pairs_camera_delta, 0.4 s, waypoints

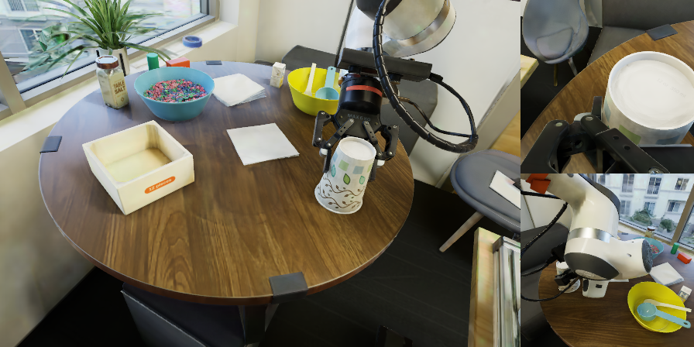R 150 1 519, -21 95 -22, -98 -20 8, 73. Camera 400, 10 -74 -67

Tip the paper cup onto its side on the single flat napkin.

position x=-1 y=-2 z=+3 rotation rx=+0.4 ry=+0.2 rz=+0.1 grip=-1
